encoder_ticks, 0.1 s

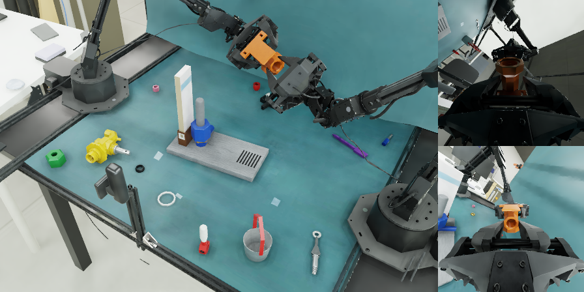R joints -9 -7 58 18 -59 -50, 125 -75 241, 42 90 10, 67 -38 64, 34. L joints 41 26 9 -103 82 -12, 161 -24 240, -57 -82 10, 66 -37 65, 59. Camera -682 -439 796, 61 40 -69, 55 -84 0
1947,1966,2704,2250,1380,1483,34,2511,2338,2151,878,2986,1907,59

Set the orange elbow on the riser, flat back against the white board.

1947,1966,2704,2250,1380,1483,0,2506,2347,2146,878,2983,1899,59
